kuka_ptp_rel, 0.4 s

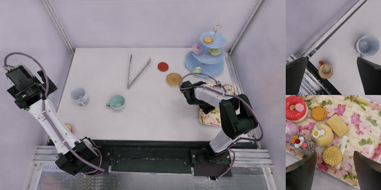R joints 23 94 55 -61 58 100, 268 -328 85, 25 -82 -52, -95 -31 3, 61. L joints 42 61 78 -56 -4 -3, 198 497 302, 53 57 -63, 73 -69 -1, 86. Camera -178 14 941, 50 3 -86, 3 -100 -2

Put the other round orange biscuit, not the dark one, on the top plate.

R: PTP_REL {A1 0.61, A2 5.63, A3 -4.41, A4 9.04, A5 0.25, A6 1.40}
L: GRIP(86.2)
